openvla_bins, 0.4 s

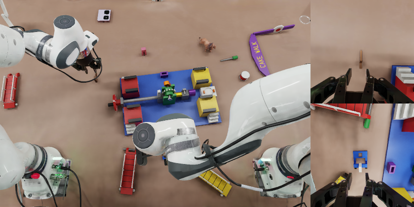R 62 189 895, 27 30 92, -14 -93 35, 35. L -315 -160 1054, -2 34 94, 99 -12 7, 37. Camera 1027, -1 -35 -94

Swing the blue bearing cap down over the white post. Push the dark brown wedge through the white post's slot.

128 128 128 128 128 128 105 129 128 128 128 128 128 110
